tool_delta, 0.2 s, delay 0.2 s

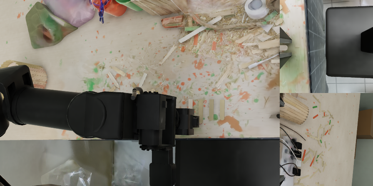R 137 476 207, -16 56 81, 98 -3 22, 107. L -241 703 1, -1 100 0, -100 -1 3, 17. Camera 718, -46 88 9, 88 47 0

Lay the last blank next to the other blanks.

L500500489500500500501
